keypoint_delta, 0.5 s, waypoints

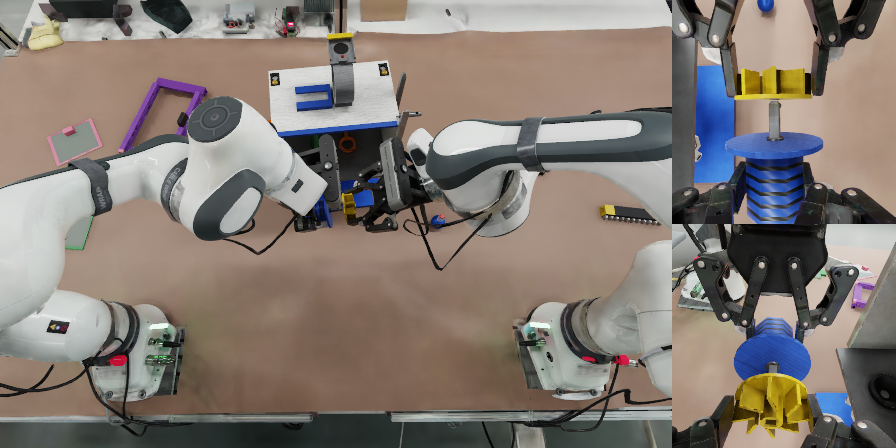R 28 666 285, -77 63 -3, -11 -9 99, 60. L -51 675 277, 25 97 3, 10 0 -99, 44. Camera 935, -1 94 35, 100 1 0

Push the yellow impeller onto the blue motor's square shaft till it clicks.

R484497496497498542506504463 L500500500496500540505500460
